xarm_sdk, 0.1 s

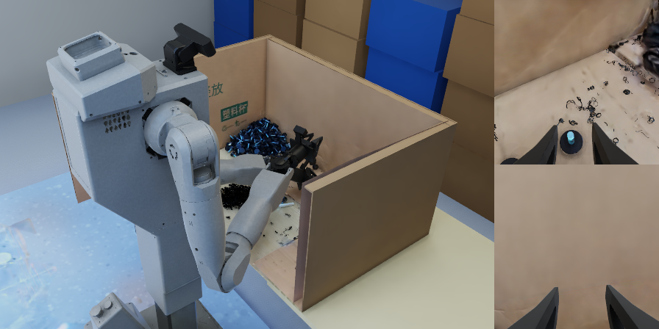R 599 -71 304, 96 20 18, 21 -98 -1, 39. L 669 -46 50, 77 -47 -43, -52 -85 0, 29. Camera -571 -1246 1305, 49 67 -56, 81 -59 0
right.set_servo_cartesian([599.2, -71.3, 303.8, -1.7, -79.9, -166.3])
right.set_gripper_position(371)
left.set_servo_cartesian([668.7, -45.9, 49.9, -179.5, -64.4, -32.2])
left.set_gripper_position(275)

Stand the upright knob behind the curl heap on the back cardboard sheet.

right.set_servo_cartesian([599.3, -71.3, 303.9, -2.3, -79.9, -165.7])
right.set_gripper_position(379)
left.set_servo_cartesian([662.8, -38.8, 57.3, -179.5, -64.1, -32.1])
left.set_gripper_position(281)
